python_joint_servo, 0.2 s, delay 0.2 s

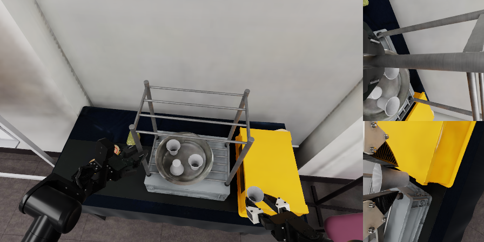R joints -52 -86 97 -131 99 -13 31, 404 -257 209, 60 20 -78, -34 94 -2, 52. L joints 13 33 0 -126 25 45 -17, 493 192 349, 74 -47 -47, -53 -85 0, 18. Camera 152 3 1051, 57 7 -82, 12 -99 0
right.servo_j([-0.899, -1.508, 1.689, -2.286, 1.728, -0.225, 0.548])
right.gripper.move(0.052)
left.servo_j([0.220, 0.569, 0.003, -2.197, 0.439, 0.787, -0.305])
left.gripper.move(0.018)

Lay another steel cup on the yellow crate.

right.servo_j([-0.945, -1.545, 1.691, -2.198, 1.640, -0.255, 0.478])
right.gripper.move(0.010)
left.gripper.move(0.000)
